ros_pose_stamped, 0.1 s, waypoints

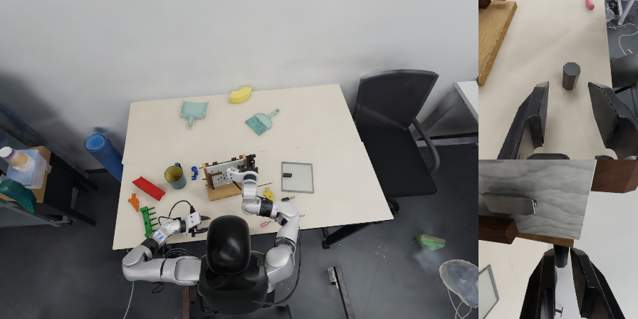R 418 -73 203, 96 -8 -26, 27 4 96, 14. L 202 108 43, 20 -85 -49, -97 -23 -1, 37. Camera -85 -32 1110, 48 0 -88, -3 -100 -2
right_pose: {position: {x: 0.4183, y: -0.0731, z: 0.2029}, orientation: {x: 0.567, y: 0.557, z: 0.398, w: 0.458}}
right_gripper: {position: 0.0136}
left_pose: {position: {x: 0.2021, y: 0.1081, z: 0.0430}, orientation: {x: 0.673, y: -0.538, z: 0.399, w: 0.312}}
left_gripper: {position: 0.0371}

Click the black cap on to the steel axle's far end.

right_pose: {position: {x: 0.4192, y: -0.0731, z: 0.2026}, orientation: {x: 0.564, y: 0.561, z: 0.394, w: 0.460}}
right_gripper: {position: 0.0000}
left_pose: {position: {x: 0.1993, y: 0.1118, z: 0.0384}, orientation: {x: 0.675, y: -0.536, z: 0.398, w: 0.313}}
left_gripper: {position: 0.0382}
